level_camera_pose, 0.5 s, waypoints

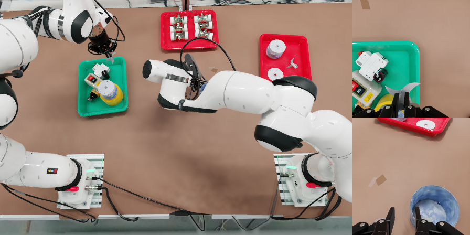R 90 953 500, 64 73 24, 36 -1 -93, 33. L -347 854 594, 1 100 0, 99 -1 13, 12. Camera 1051, -3 95 31, 100 3 0
R522738375564573524536499407033 L413714399501600500599499513012

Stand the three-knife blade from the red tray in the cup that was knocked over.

R567729386543588519575477438032 L451720375500600500599500513000
